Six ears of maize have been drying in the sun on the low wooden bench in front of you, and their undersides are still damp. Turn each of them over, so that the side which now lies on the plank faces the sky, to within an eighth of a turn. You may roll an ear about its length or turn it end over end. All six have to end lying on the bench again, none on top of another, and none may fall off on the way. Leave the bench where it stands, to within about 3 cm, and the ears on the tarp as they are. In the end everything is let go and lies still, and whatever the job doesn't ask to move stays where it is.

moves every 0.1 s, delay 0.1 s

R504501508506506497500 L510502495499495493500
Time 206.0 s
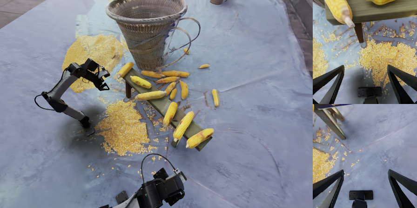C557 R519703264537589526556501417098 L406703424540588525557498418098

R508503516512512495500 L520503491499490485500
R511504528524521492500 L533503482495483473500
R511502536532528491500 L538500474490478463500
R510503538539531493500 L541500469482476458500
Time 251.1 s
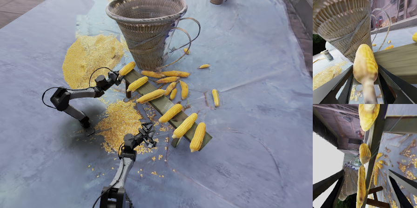C557 R497707342575503566505599490095 L430707461563499578571543443053

L490483494554500560490
L489484495554500560490
L489485497555499559490
L488486498555499558490
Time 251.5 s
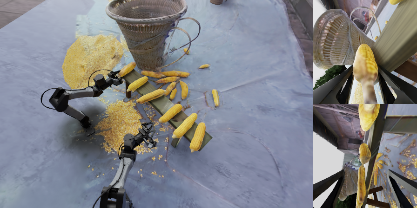C557 R497707342575503566505599490095 L430707459568502573524594475053

L488489500549498550490
L488491501543497542490
L487490502530496527490
L488490501519495515490
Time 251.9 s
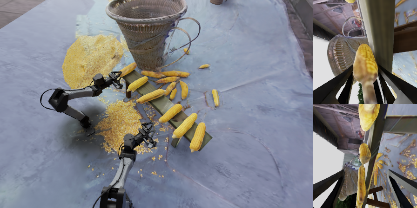C557 R497707342575503566505599490095 L430708459571503571477595519053

L489490500511496506490
L489490500507496502490
L489490500505496500490
L491490499504496499490
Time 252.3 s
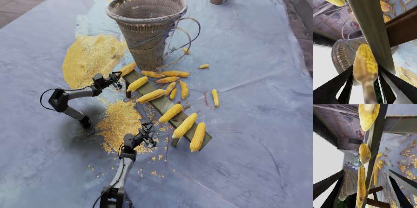C557 R497707342575503566505599490095 L429708460570503572467590529053

L492490498503497498490
L494490498502498498490
L496491498502499498490
L498493498
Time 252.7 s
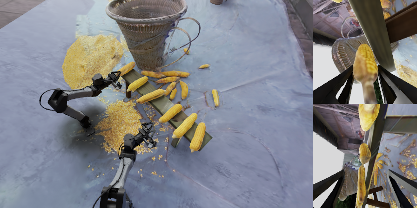C557 R497707342575503566505599490095 L427706460568501573466589530053

L499497499
hold
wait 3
L501505500501500499490
L501510500
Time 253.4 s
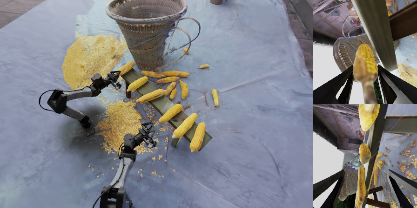C557 R497707342575503566505599490095 L427705459568500574467589531053

L502514501
L503518502498500501490
L503516503
L504515504497500502490
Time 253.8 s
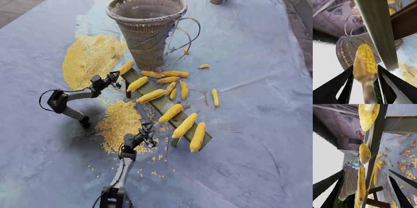C557 R497707342575503566505599490095 L426704459568494573470589534053

L504516504496500502490
L504516504497500502490
L504516504497500502490
L503514503497500502490
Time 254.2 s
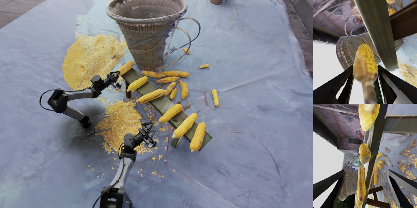C557 R497707342575503566505599490095 L426706459568495574470589534053

L502507502
hold
hold
hold
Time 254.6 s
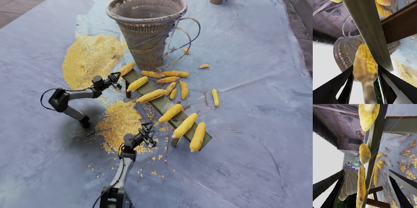C557 R497707342575503566505599490095 L427708460568498574468589532053

L501501500
L501502500
L501502501
L501502500
L501502500
L501502500
L501502500
L501502500
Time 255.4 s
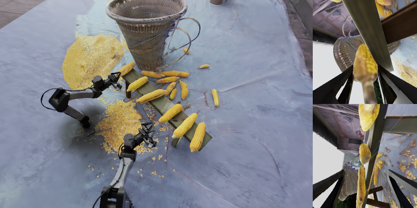C557 R497707342575503566505599490095 L427708460568497574468589532053

L501502500
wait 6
L501502500499501500530
L501502500499501500530
L495502494499501501537
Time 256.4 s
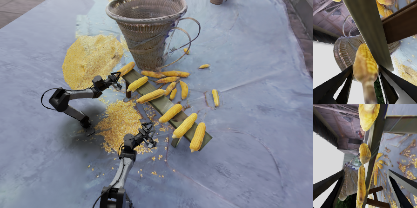C557 R497707342575503566505599490095 L427708460567496574469589532081

L489503488499501501514
L479504477499500501506
L471502469
L467501466
